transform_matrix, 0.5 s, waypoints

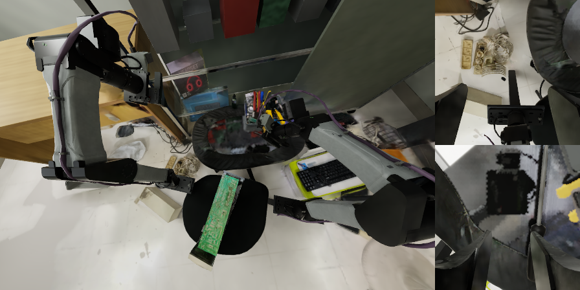R 293 -148 67, 15 45 -88, 96 -27 2, 41. L 278 352 292, 45 -1 -89, 1 -100 1, 87. Camera 18 10 657, 32 16 -93, 20 -98 -10
right matrix: 0.232 0.961 0.149 0.293 0.852 -0.275 0.446 -0.148 0.470 0.023 -0.882 0.067; gripper: 0.041
left matrix: 0.891 0.006 0.453 0.278 0.012 -1.000 -0.010 0.352 0.453 0.015 -0.891 0.292; gripper: 0.087

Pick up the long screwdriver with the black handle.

right matrix: 0.182 0.959 0.217 0.315 0.853 -0.263 0.450 -0.188 0.489 0.103 -0.866 0.051
